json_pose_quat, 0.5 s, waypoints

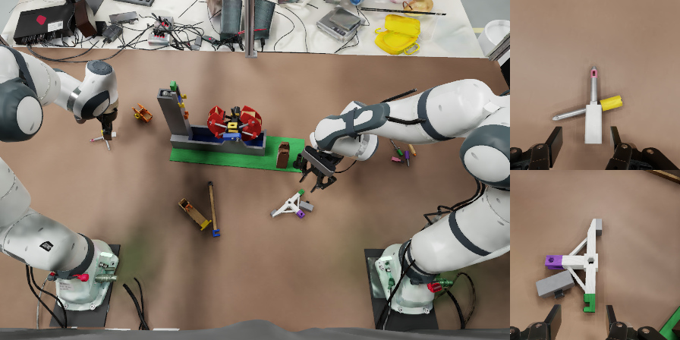R 270 -215 62, -35 35 -87, 72 69 -1, 50. L 483 555 61, -3 30 -95, 98 20 3, 56. Camera -186 -5 1092, 45 -1 -90, 1 -100 2
{"right": {"position": [0.270, -0.215, 0.062], "rotation": [0.239, -0.381, -0.888, -0.097], "gripper": 0.050}, "left": {"position": [0.483, 0.555, 0.061], "rotation": [0.108, -0.623, -0.767, -0.110], "gripper": 0.056}}

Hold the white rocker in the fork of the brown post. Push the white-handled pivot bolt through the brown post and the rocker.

{"right": {"position": [0.265, -0.203, 0.034], "rotation": [0.236, -0.385, -0.886, -0.104], "gripper": 0.049}, "left": {"position": [0.491, 0.565, 0.028], "rotation": [0.107, -0.625, -0.765, -0.113]}}
